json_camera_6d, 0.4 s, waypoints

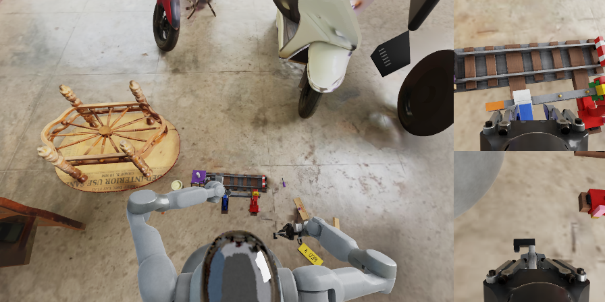R 312 501 1411, -49 39 78, -2 -90 43, 10. L -6 251 1427, 19 20 96, 97 10 -21, 42. Camera 1541, -1 -47 -88
{"right": {"position": [0.312, 0.501, 1.411], "rotation": [-0.874, -0.192, -0.446, -0.022, -0.902, 0.431], "gripper": 0.010}, "left": {"position": [-0.006, 0.251, 1.427], "rotation": [0.133, -0.976, 0.173, 0.973, 0.096, -0.209], "gripper": 0.042}}

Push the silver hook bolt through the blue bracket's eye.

{"right": {"position": [0.231, 0.448, 1.391], "rotation": [-0.826, 0.221, -0.518, -0.354, -0.919, 0.173], "gripper": 0.000}, "left": {"position": [0.000, 0.284, 1.392], "rotation": [0.336, -0.942, 0.013, 0.775, 0.269, -0.572], "gripper": 0.043}}
